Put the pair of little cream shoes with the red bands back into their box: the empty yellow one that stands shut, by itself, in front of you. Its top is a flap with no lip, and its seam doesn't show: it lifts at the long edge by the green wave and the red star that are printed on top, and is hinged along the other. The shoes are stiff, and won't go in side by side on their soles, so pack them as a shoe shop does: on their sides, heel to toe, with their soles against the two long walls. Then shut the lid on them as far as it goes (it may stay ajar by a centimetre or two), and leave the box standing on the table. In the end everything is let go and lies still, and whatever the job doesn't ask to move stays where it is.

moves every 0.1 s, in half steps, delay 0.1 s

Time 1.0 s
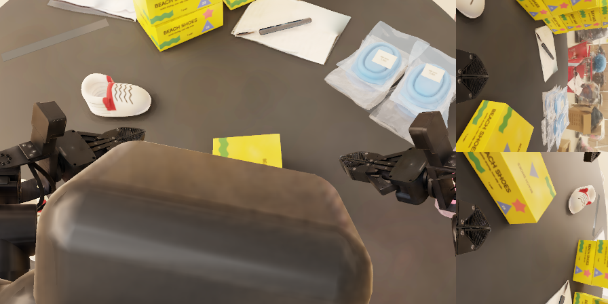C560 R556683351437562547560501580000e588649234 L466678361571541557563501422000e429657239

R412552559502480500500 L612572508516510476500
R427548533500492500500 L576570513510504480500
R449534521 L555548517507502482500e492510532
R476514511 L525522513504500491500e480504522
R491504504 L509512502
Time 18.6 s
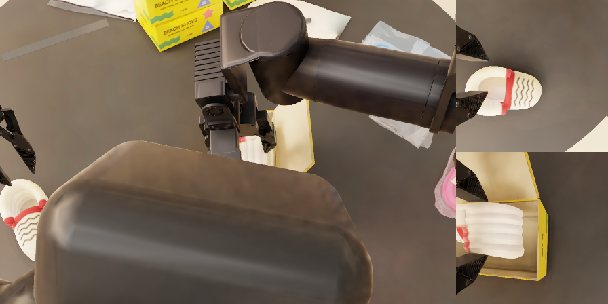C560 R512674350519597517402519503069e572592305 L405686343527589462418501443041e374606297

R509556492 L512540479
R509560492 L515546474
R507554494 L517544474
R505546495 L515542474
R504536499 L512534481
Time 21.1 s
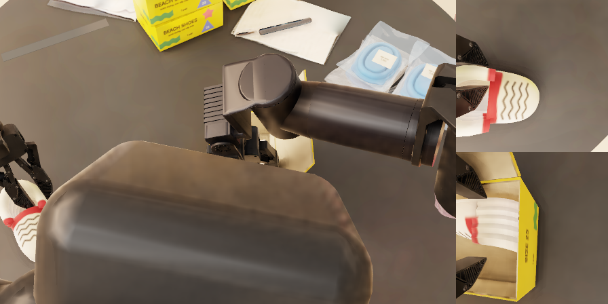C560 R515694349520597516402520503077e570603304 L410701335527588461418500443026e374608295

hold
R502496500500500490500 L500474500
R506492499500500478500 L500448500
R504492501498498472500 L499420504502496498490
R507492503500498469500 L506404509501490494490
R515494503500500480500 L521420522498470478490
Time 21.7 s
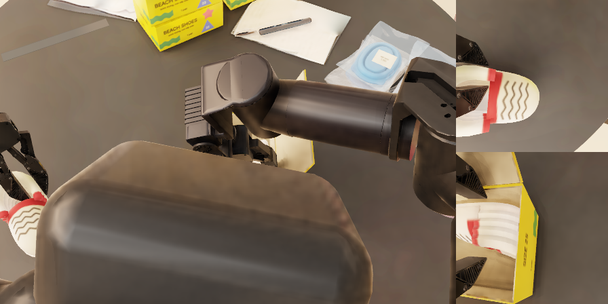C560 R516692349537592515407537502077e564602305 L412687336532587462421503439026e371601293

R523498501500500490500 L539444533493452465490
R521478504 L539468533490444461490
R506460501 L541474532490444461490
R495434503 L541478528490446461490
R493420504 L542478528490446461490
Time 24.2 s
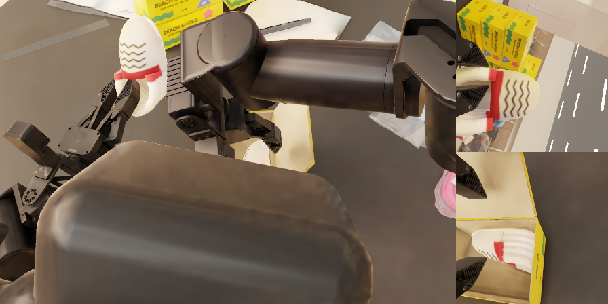C560 R517674349541590515409541502077e561585308 L459652375538490592585464460024e376624282

hold
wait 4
R494472499500500500515
R488446500500500502515
R469426510494516520513
R460422514485532538506
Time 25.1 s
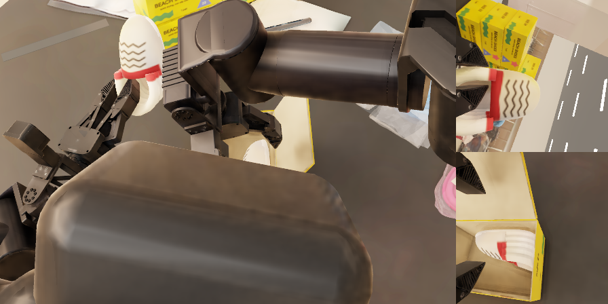C560 R515668348539591512408539503089e562583308 L459652375539489592585464460024e376624282

R460432524482544551500
R458446525479548557500
R460456523477552558500e541514490
R462458522475552558500e542520487
R466460523476552554500
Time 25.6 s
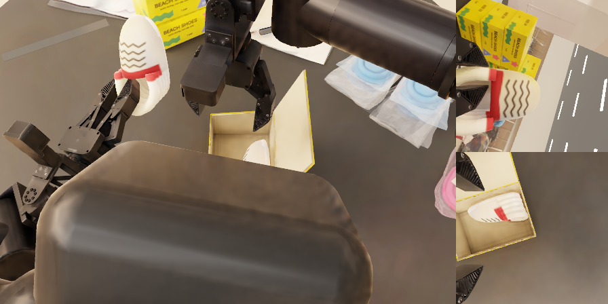C560 R503653352493599487407498537093e570583305 L459652375539489592585464460024e376624282

R466464523476552552500
R467470519473554548500
R471474516472556544500
R474480513471558539500
R478482513470558535500
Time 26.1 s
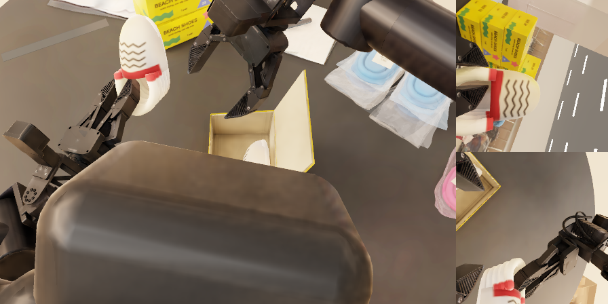C560 R493643358440578484449478583093e583591300 L459652375539489592585464460024e376624282

R482488512469560529500e545546468
R486490511466560525500e538548468
R483488508464558526500
R486492511466558523500
R486492511466560523500
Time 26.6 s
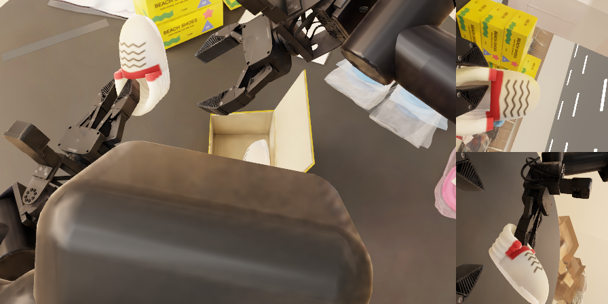C560 R488640362420561501500497600093e591600293 L459652375539489592585464460024e376624282

R486492511466560523500
R486494511466558523500
R484494511468556523500e489580474
R463512518477538517500e464576493
R435524521486520513500
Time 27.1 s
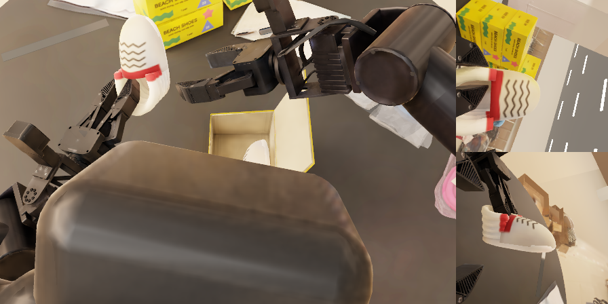C560 R483639367418549531549531582093e591613289 L459652375539489592585464460024e376624282

R433534522493508507500
R441532520
R457530517
R464522512
R483512508
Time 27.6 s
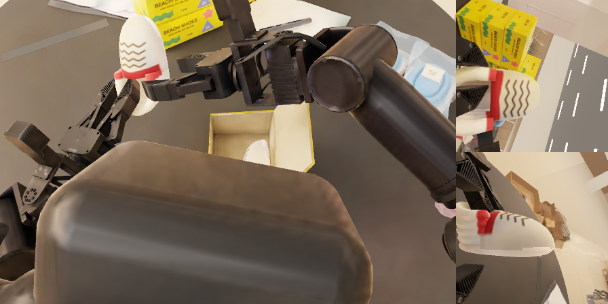C560 R471646372418547532551534579093e582620292 L459652375539489592585464460024e376624282

R494506501
hold
hold
R501498506500500498460
R502496512497498496460
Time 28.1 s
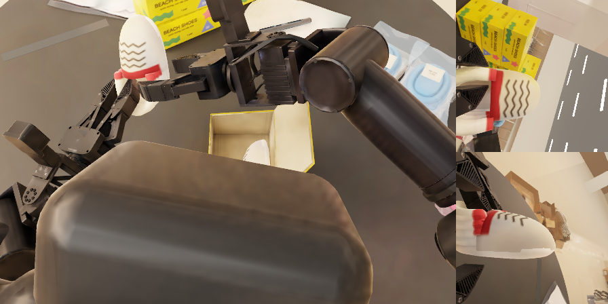C560 R469647372418548532551534579088e580620293 L459652375539489592585464460024e376624282

R500494508498498498465
R496494501500498500482
R496496499500500500486
R496496499500500500486
R496496499500498502486
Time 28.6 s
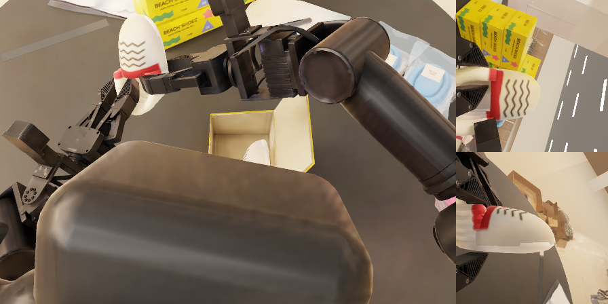C560 R470647374419549531551535579067e579618294 L459652375538489592585464460024e376624282

R496496499
R496494499
R496496499
R496496499
R498496498
R498496498 L502500498500500500518
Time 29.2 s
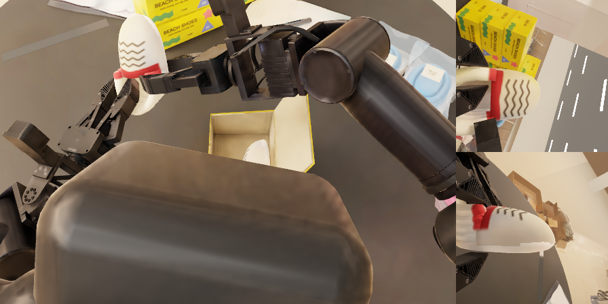C560 R470647374418549531550535579067e579618294 L459652376538489592585464461024e376624282

R498496498 L502502498500500500518
R498496498 L500502500500500500515
L496504503500498500506
L496504503
hold
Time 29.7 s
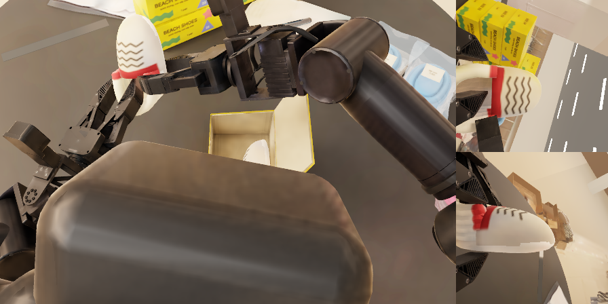C560 R469647373418548530550535579067e579618294 L459652375539489592584465460041e376624282

hold
hold
L489504478
L480506453
L471512430501504506500
L466514421504508511500
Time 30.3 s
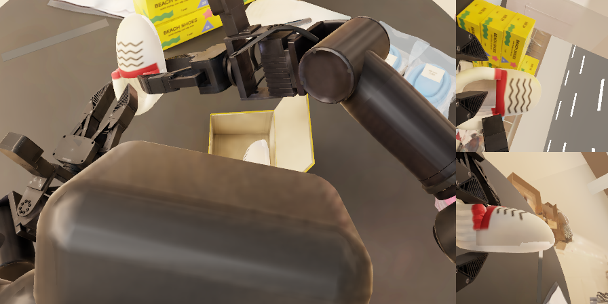C560 R469646373418548530550535579066e579618294 L456652369538488592585466460041e375622280

R504504499511490492490 L465512448516520529500
R510506498520478486490 L467510478528530545500
R517508494530462478490 L464502495534532554500
R524512495539452470490 L467498499536532554500
R528514498544448465490 L472494502536534554500
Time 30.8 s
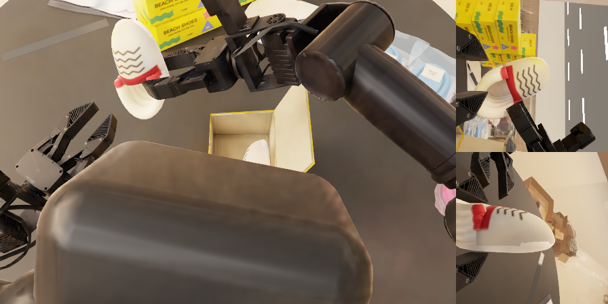C560 R471646372418554520530511595066e580611297 L448655359564488576577508436041e369608283

R528514498546448464490 L476494505535534552500
R528516498546448466490 L487492509535534552500
R528514496544446466490 L496490511537532552500
R530516498544446465490 L505488513537532552500
R528512498546446466490 L509488514537534552500
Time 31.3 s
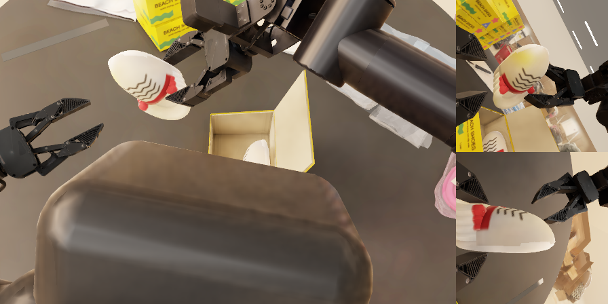C560 R477649370429570508483471594066e580600300 L446656359585503553544554428041e368596287

R528512498546446466490 L509484516537534550500
R528514498544446466490e482482510 L510484518537534550500
R531516500541446463490e480482510 L511484516537534550500
R532516498539448463490 L513482514537534550500e507440515
R540520496534450458490 L515484513537534550500e509440513
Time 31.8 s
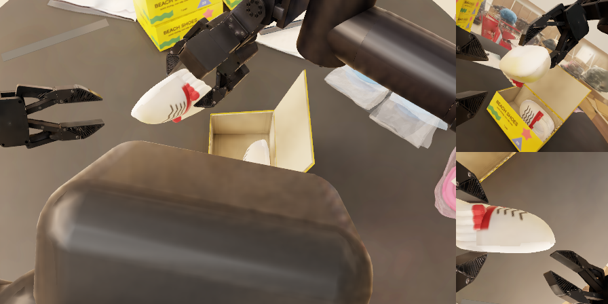C560 R484652369449586509431453555066e576593303 L448655362590532531490582444041e368585290

R550528494531454451490 L513492505533536552500
R556532495528458447490 L515494503533534550500
R559534490525458444490 L516486509534534548500
R557550490519466453490e483496506 L516486507532534545500
R551562492515472462490e492518502 L516486509531532543500
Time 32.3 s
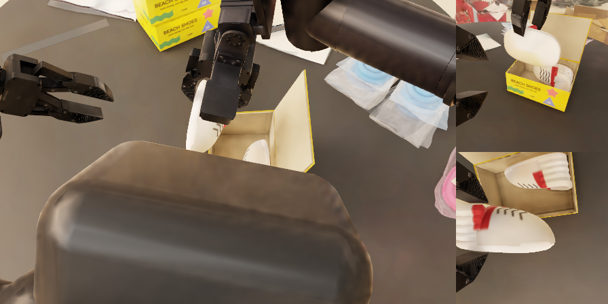C560 R498660367486597519402483511066e571585305 L450655364575564520440577479041e370574293

R537568492506488480490 L513492505523524534500
R521562492 L514494499517518525500e503500505
R513538495 L507500496509510513500e500506502
R507516496 L509496496
R500504500
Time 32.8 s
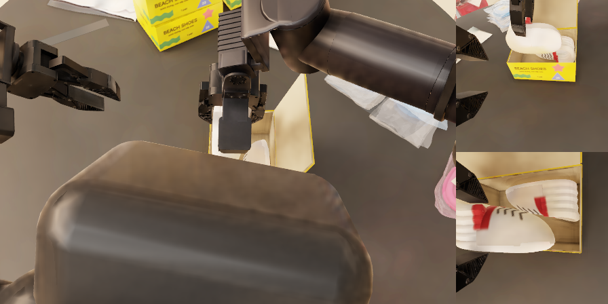C560 R505671366496597523400495502066e571589305 L452654365562576521422563501041e371573294

R500504500
R502504500
hold
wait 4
R498520502
R499542504
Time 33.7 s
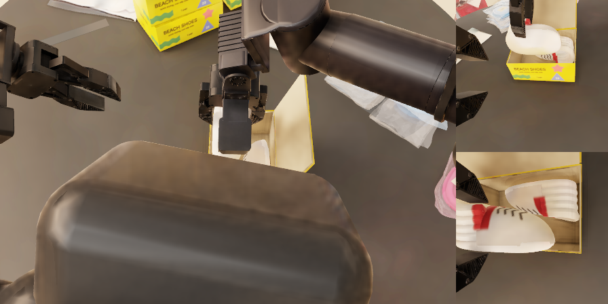C560 R505672366496597523400495503066e571590305 L453654365562576520422563501041e371573294

R498558502
R498562500
R498554500
R500546498e491538498
R500536500e495536495
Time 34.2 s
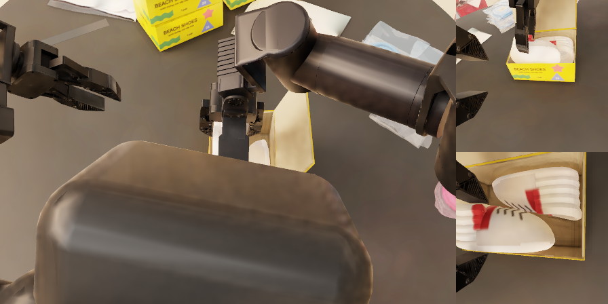C560 R505686368497597524400496502066e568596305 L453654365562576520422563501041e371573294

R495534495
R496528499
R498528500
R500518500
R500506498
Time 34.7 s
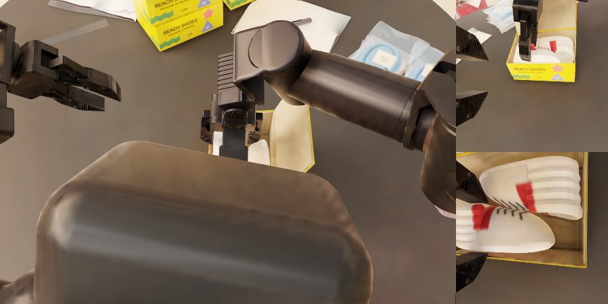C560 R505693367496597523400495503066e567601305 L453654365562576520422563501041e371573294

hold
hold
R500500500500498500514
R500500500500498500508
R500498500500500500505
